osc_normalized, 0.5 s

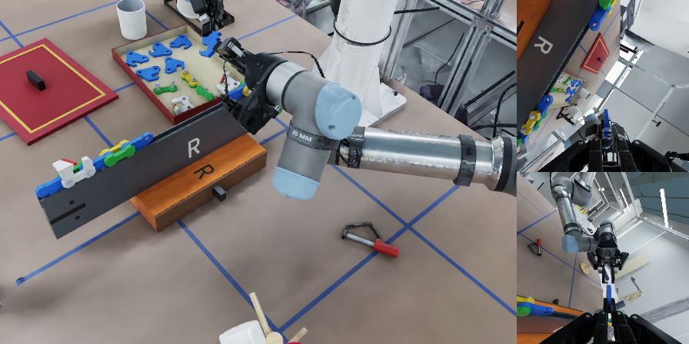R 414 -68 341, 60 77 -22, 56 -22 80, 8. L 436 5 345, -6 -98 -21, 55 -21 81, 19. Camera 936 621 904, -47 -46 -75, -75 66 7

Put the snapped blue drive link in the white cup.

[0.000, 0.000, 0.000, 0.000, 0.000, 0.000, 1.00, -0.002, 0.017, 0.006, 0.000, 0.000, 0.000, 0.56]
